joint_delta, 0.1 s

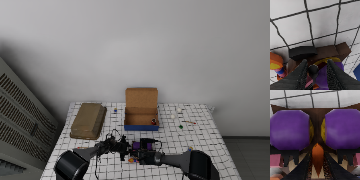R joints 69 107 -60 -34 44 94, 206 1 49, 38 -1 -93, -3 -100 -1, 14. L joints -28 91 -30 -76 22 -44, 226 88 49, 20 -50 -84, 97 -1 24, 26. Camera -67 48 936, 69 1 -73, 1 -100 0

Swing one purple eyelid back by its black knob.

R500500500500500500486 L500501504504504503499
